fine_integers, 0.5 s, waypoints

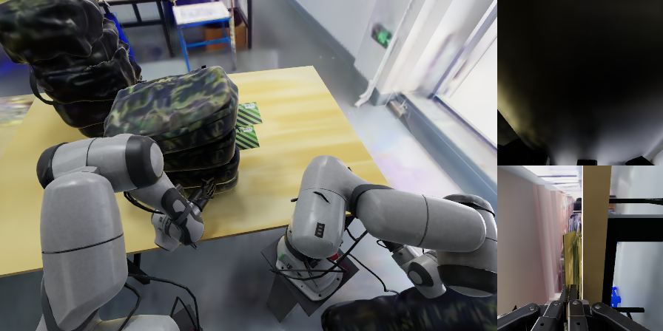R -37 -678 14, 98 -21 0, 0 0 -100, 4. L 443 -193 147, 45 -89 0, 0 0 100, 24. Camera -136 54 1000, 50 -36 -79, -58 -81 0
-3675,-67850,1424,-11023,13624,-13672,377,44298,-19316,14658,15356,3643,3610,2437

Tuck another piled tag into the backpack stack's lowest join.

-1845,-67602,5257,-11338,13198,-13224,12,44102,-19274,14566,15416,3653,3642,8
